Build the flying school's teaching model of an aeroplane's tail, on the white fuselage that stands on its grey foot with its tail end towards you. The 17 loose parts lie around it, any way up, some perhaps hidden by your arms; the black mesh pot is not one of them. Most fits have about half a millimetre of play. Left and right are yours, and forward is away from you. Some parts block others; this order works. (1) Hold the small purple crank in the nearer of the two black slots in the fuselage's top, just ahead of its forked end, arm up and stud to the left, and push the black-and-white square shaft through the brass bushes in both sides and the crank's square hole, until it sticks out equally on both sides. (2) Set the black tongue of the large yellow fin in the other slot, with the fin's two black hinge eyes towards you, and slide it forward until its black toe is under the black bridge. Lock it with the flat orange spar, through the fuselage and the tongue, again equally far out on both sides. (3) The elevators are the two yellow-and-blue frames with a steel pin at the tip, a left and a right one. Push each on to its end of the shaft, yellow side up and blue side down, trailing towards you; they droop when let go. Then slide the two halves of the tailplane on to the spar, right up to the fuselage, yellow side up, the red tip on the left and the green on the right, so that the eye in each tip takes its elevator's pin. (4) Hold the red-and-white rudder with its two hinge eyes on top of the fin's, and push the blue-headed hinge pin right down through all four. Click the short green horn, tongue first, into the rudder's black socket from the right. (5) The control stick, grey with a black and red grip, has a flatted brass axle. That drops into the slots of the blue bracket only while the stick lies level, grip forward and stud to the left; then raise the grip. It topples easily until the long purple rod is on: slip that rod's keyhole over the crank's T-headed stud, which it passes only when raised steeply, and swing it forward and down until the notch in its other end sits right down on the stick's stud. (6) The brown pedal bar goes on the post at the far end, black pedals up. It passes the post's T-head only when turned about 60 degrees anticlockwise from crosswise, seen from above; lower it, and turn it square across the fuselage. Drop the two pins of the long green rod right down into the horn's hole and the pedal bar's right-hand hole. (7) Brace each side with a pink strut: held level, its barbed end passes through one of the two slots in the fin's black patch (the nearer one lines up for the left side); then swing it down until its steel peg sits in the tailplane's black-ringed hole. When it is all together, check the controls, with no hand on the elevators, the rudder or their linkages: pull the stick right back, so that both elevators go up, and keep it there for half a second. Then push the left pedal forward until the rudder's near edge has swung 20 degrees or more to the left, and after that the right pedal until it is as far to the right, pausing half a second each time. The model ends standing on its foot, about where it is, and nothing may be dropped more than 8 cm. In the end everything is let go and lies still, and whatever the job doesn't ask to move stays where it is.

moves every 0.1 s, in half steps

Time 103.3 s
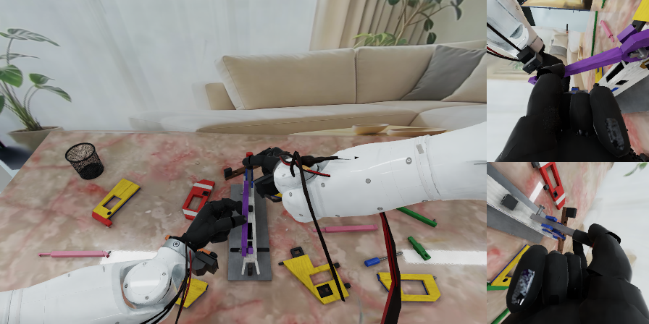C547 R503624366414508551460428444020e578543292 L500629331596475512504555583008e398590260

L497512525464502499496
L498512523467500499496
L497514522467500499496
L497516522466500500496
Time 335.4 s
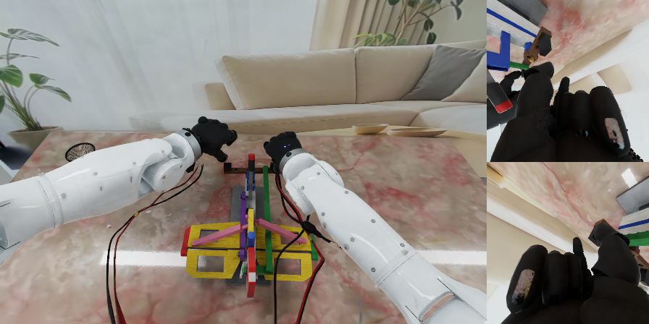C547 R525639382479594527500528404033e573600265 L488629381530592523526469591030e410573284

R500496524 L498496503
R497498522 L500496503
R497498522 L499496502
R496498519
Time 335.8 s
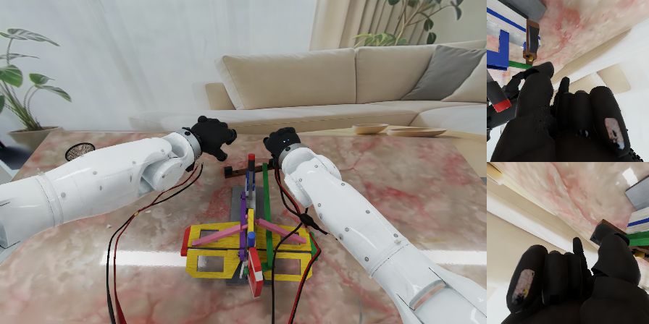C547 R525639386479594527500528404033e570599268 L488628381530592524525468591030e410573284

R496500512
R495500511
R494500513
R494498515
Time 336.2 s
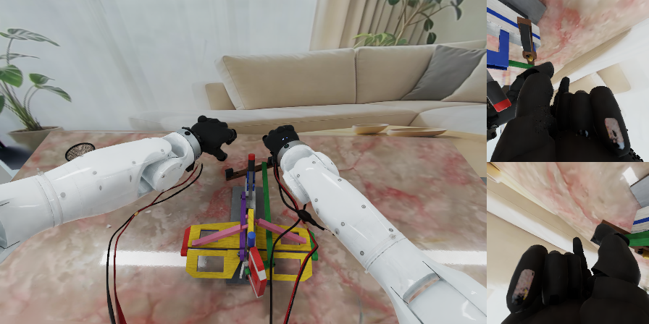C547 R524639388478594527500528404033e569598270 L488628381530592524525468591030e410573284

R495498511
R497498505
hold
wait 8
R502494490 L479488492
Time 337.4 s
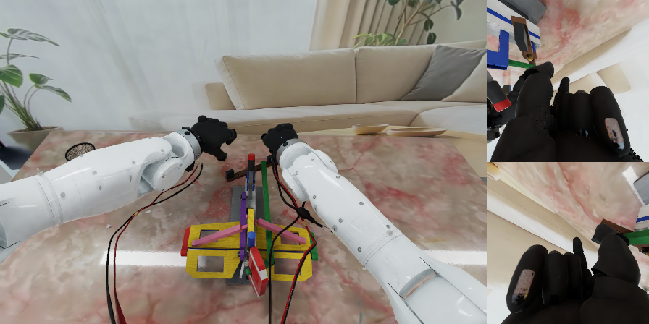C547 R524638389478594527500528404033e568598270 L488628380530592523525468591030e409573283

R505486479 L457478484
R508466479 L445470484
R508446486 L448470480
R516438487 L448470480
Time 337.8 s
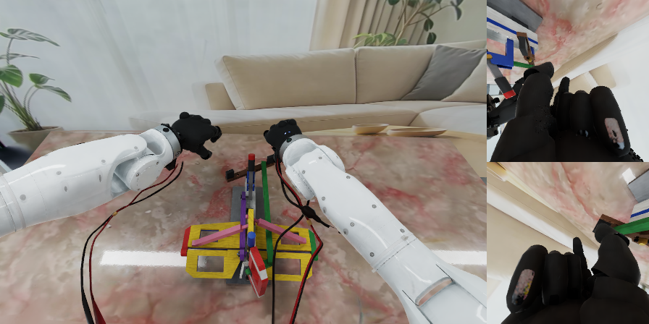C547 R525631385478594527500527404033e573598268 L477623377530592524525468592030e400569279

R527442482 L448470480
R541456480 L471482489
R541470480 L492494497
R539480483 L505500496
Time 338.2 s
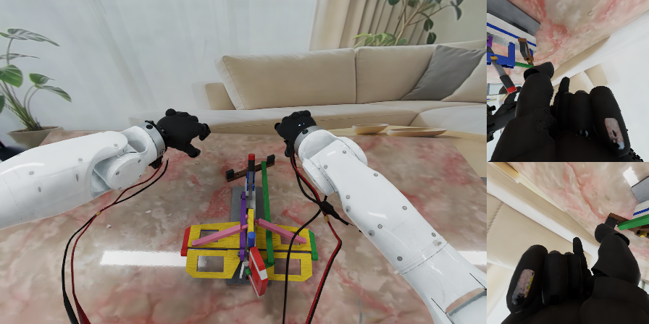C547 R532623382478594527500528404033e580597265 L471619376530592524525468592030e395567276

R522488489 L504500498
R519490491
R517490490
R520490492
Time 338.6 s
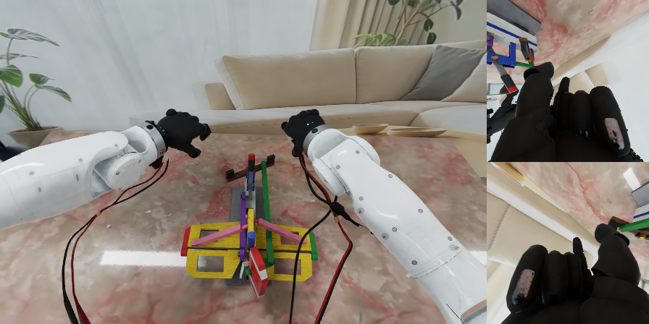C547 R536620380478594527500528404033e583596263 L472619375530592524525468591030e395567276

R517492493
R515494493
R515494493
R515492493
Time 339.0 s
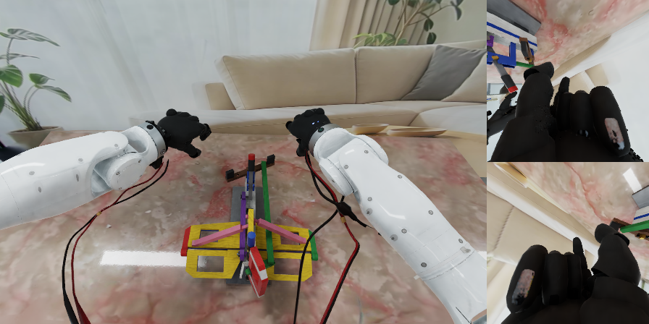C547 R538619379478594527500528404033e585596262 L472619375530592524525468591030e395567276

R515492493
R508496496
R504500498
hold
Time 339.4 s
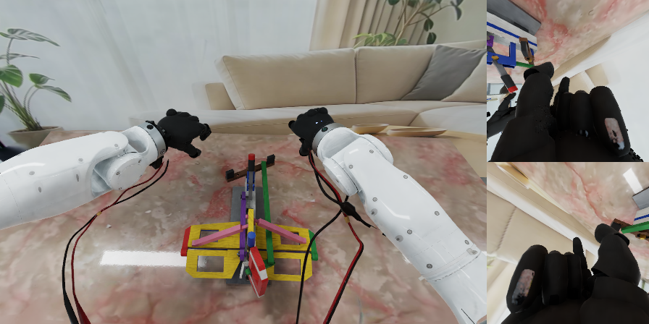C547 R539618378478594527500528404033e586596261 L472619375530592524525468591030e395567276

hold
hold
hold
hold
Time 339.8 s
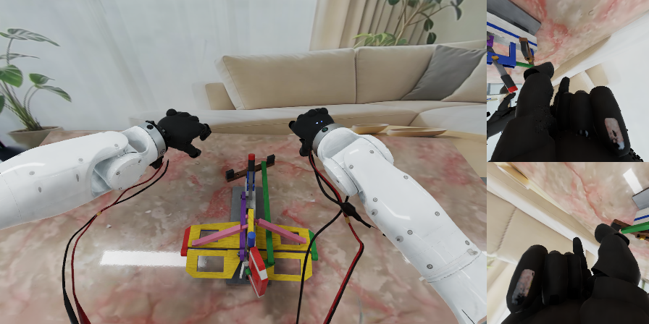C547 R539618378478594527500528404033e586596261 L472619375530592524525468591030e395567276

hold
hold
hold
hold
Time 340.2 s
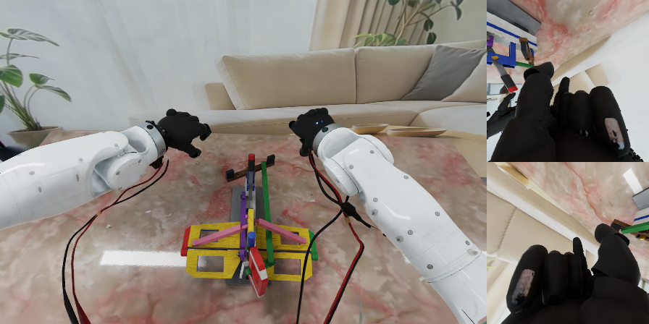C547 R540618378478594527500528404033e586596261 L472619375530592524525468591030e395567276

hold
hold
hold
hold
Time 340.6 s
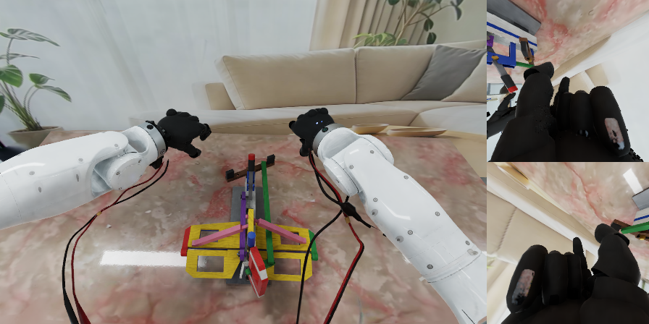C547 R540618378478594527500528404033e586596261 L472619375530592524525468591030e395567276

done
